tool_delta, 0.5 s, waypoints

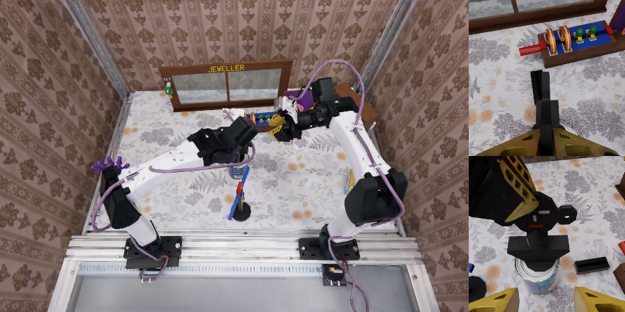R 94 663 487, -86 49 11, 14 1 99, 33. L -26 690 483, 10 65 75, 99 0 -13, 6. Camera 947, -3 86 50, 100 4 0

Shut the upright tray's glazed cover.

R500500500500500500501 L506501488463502531494
